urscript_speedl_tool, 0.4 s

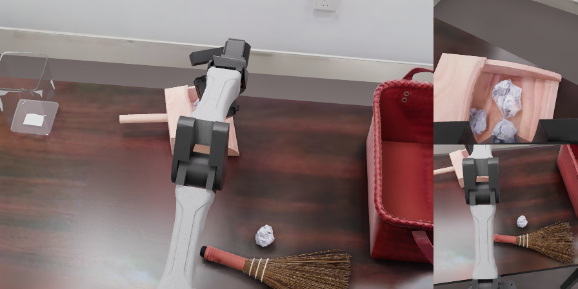R -14 1174 1103, -32 82 48, 91 13 40, 22. Camera 1196, 0 75 66, 100 0 0

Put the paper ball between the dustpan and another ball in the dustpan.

speedl(in_tool([0.000, -0.001, 0.001, 0.00, 0.00, 0.00]), a=5)
rq_move(188)
